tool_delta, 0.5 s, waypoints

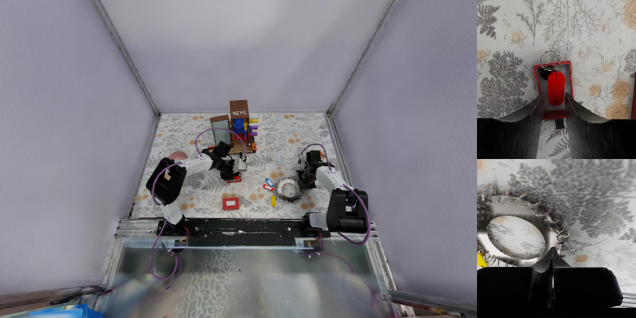R 305 932 365, -9 98 18, 100 9 3, 0. L -50 932 442, 60 80 -1, -1 0 -100, 29. Camera 957, -2 86 51, 100 2 0

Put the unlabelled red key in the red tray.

R485519512490492495500 L532504468501496498504
